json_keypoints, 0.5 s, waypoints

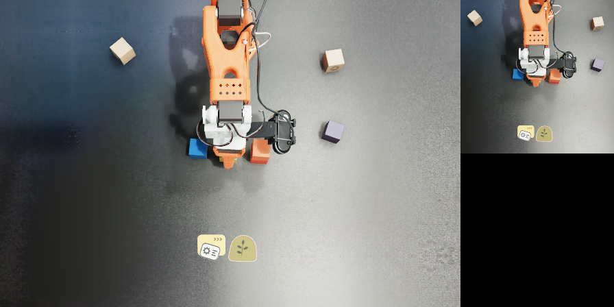R 196 17 49, 0 0 -100, -100 0 0, 40. Camera 353 28 705, -22 -2 -98, -8 100 0
{"arm": {"points": [195.5, 16.3, 169.0, 226.1, 16.6, 49.1, 166.0, 16.5, 48.8]}}

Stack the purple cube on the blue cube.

{"arm": {"points": [182.9, 36.5, 207.5, 224.0, 42.3, 90.7, 162.9, 34.5, 85.2]}}
